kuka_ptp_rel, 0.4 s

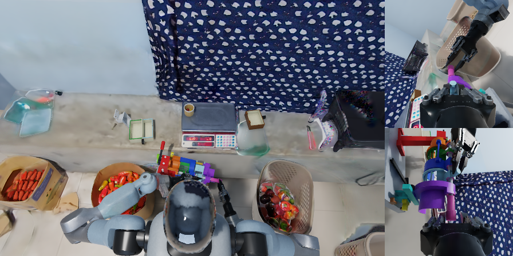R joints -60 38 -45 96 -33 -29 73, 340 -146 58, 92 33 21, -17 -16 97, 36. L joints 46 -36 18 -115 24 -20 21, 335 -36 88, 22 -90 -37, -51 21 -83, 18. Camera -88 -12 1334, 52 2 -85, 4 -100 0

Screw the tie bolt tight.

R: PTP_REL {A1 -1.51, A2 0.58, A3 2.15, A4 -0.52, A5 -1.48, A6 0.79, A7 -0.69}
R: GRIP(35.7)
L: GRIP(17.7)
